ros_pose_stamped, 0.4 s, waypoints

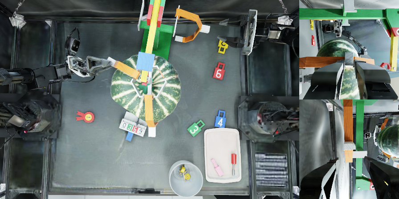R 313 -259 170, 16 96 -25, -99 17 0, 44. L 178 135 197, 17 -97 16, -4 16 99, 14. Camera 0 -2 853, 9 0 -100, 1 -100 0
right_pose: {position: {x: 0.3129, y: -0.2590, z: 0.1699}, orientation: {x: -0.510, y: 0.603, z: 0.396, w: 0.469}}
right_gripper: {position: 0.0441}
left_pose: {position: {x: 0.1784, y: 0.1353, z: 0.1972}, orientation: {x: 0.645, y: 0.052, z: 0.069, w: 0.759}}
left_gripper: {position: 0.0137}

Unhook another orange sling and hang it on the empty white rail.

right_pose: {position: {x: 0.3130, y: -0.2592, z: 0.1697}, orientation: {x: -0.510, y: 0.603, z: 0.396, w: 0.469}}
right_gripper: {position: 0.0449}
left_pose: {position: {x: 0.1813, y: 0.1353, z: 0.2082}, orientation: {x: 0.644, y: 0.051, z: 0.075, w: 0.759}}
left_gripper: {position: 0.0022}
